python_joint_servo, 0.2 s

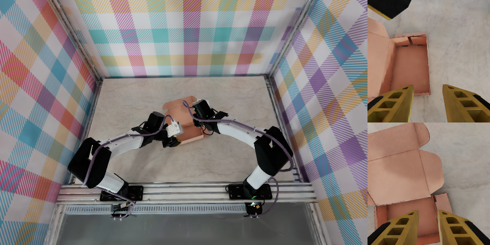R joints 39 93 62 -23 15 28, 352 -79 120, 60 16 -79, 13 -99 -9, 22. L joints -34 85 42 -5 29 30, 255 33 97, 19 -72 -66, -97 -25 -1, 37. Camera -162 0 963, 50 0 -86, -1 -100 -1
right.servo_j([0.679, 1.632, 1.087, -0.393, 0.259, 0.490])
right.gripper.move(0.022)
left.servo_j([-0.598, 1.492, 0.738, -0.095, 0.509, 0.525])
left.gripper.move(0.037)

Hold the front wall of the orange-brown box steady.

right.servo_j([0.618, 1.598, 1.002, -0.333, 0.126, 0.422])
right.gripper.move(0.023)
left.servo_j([-0.683, 1.604, 0.826, -0.113, 0.395, 0.443])
